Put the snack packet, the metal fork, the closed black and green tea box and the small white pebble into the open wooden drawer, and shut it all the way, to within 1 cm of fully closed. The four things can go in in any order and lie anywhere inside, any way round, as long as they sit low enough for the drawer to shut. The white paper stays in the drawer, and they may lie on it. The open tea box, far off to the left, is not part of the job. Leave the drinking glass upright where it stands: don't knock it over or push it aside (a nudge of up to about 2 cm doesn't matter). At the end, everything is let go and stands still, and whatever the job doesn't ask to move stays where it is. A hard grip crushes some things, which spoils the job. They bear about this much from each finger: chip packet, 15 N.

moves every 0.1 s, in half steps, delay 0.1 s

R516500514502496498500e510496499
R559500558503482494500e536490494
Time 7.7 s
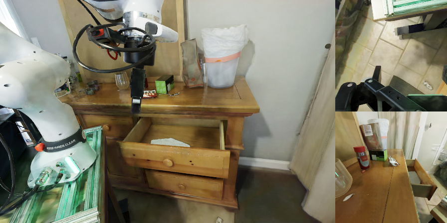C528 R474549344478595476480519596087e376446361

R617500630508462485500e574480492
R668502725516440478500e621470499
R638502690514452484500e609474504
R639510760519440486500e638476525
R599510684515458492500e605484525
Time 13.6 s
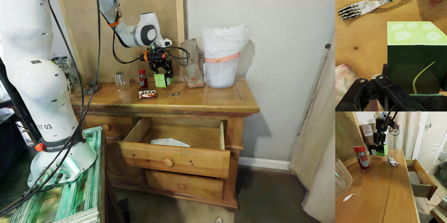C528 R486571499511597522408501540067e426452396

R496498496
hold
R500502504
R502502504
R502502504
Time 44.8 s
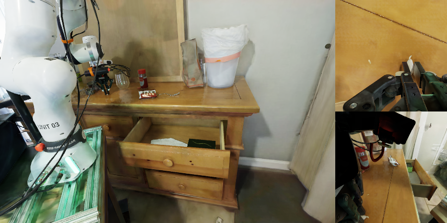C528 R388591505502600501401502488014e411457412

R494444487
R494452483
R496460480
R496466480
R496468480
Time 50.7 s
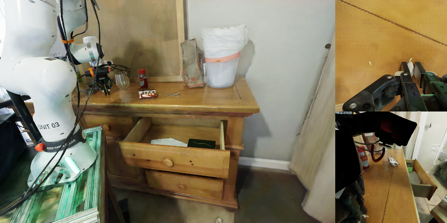C528 R389592504502600500401502486014e411457412

R500516498
R500516498
R498504500
R498494504
R498470504
R498448504
R498442502
R497440492
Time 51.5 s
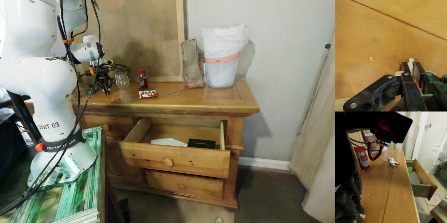C528 R389591506502600501401502487013e411457412

R496450484
R496462480
R498472480
R498478480494498503500
R500482482
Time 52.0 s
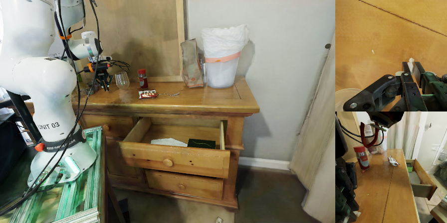C528 R388586507502600501401502488013e410455409

R503486488
R503494492
R501500492
R499504494
R498504496
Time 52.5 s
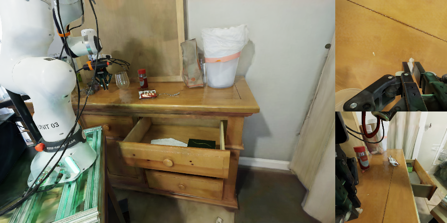C528 R389584505501600500401501487013e410454408

hold
hold
R500500504
R500500504
R500500504
R500500504
R500500504
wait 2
R506486501
R514470500
R557458488
R599450471
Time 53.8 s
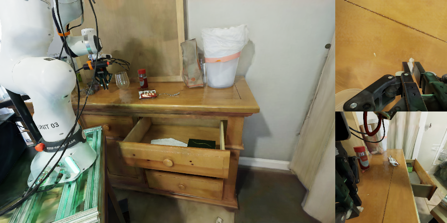C528 R390582505501600500401501487013e410453406

R640458452
R664466440
R672480433
R671488431
R665494429
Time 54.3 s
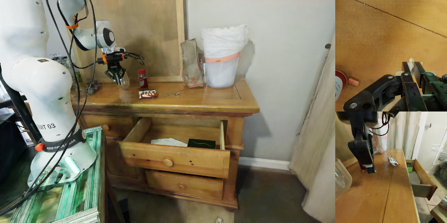C528 R417576499501600501401501488013e412449397

R659498430
R652498421
R645498412
R627498391
R611498373502496502500
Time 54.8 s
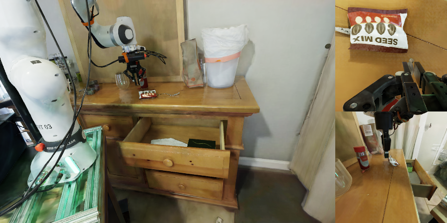C528 R449575484501600499401500488013e415447389

R570498349
R538498333
R519512325
R517524323
R532548334
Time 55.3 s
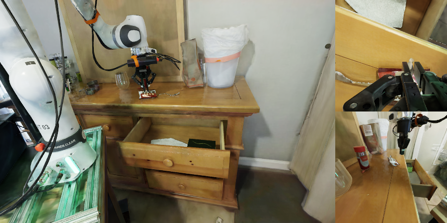C528 R463577456498600499401498488013e410443378

R547566344
R565584362
R579598375
R590610389
R600622400
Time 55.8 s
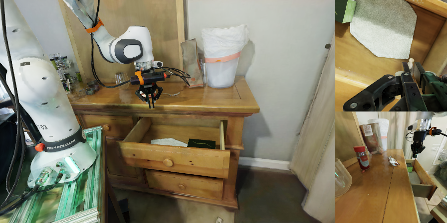C528 R473589428500600502401500489013e411443373

R597636415496494500500
R595648427496494500500
R572662456496494500500
R552674480496494502500
R532684498496494502500
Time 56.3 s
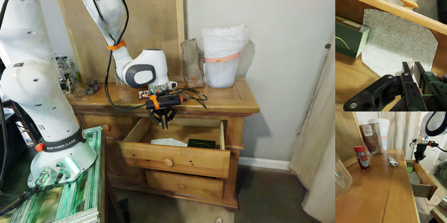C528 R486610411501600502401501490013e433450381

R523690508496492502500
R519684510496492500500
R519676508496494500500
R519648508498494500500
R517620508498494500500
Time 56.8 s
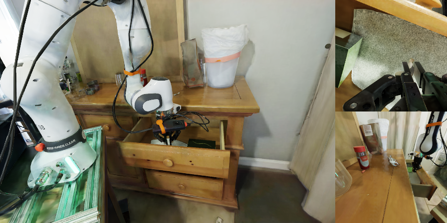C528 R487638411500600501401500489013e456470393

R517588508
R515566506
R515544506498496498513
R511532505498496498513
R509524505498496498511
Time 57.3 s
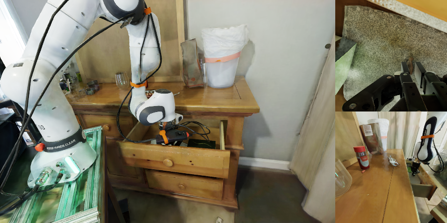C528 R489649411499600501401499489020e464481397

R506522503
R506520503
R504520504
R504520504
R502516504
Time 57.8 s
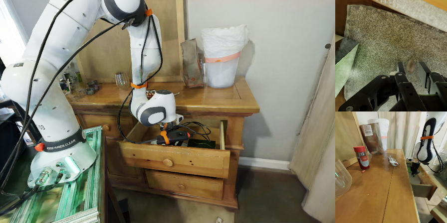C528 R489651411500600500401500487027e465483398

R500510504
hold
hold
R500494498
R500494498
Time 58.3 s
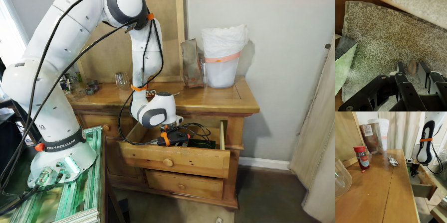C528 R490653412500600500401500487027e465485400

R500494498
R498494500
R498494500
R498494500
R498494500
R498494500
R498494500
R498494500
R498496498
R496496498
R496498496
R496498498
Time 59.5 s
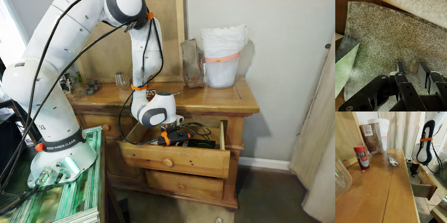C528 R490652412500600500401500487027e465485400

hold
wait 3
R500484500
R500468500
R498424500
R498384498
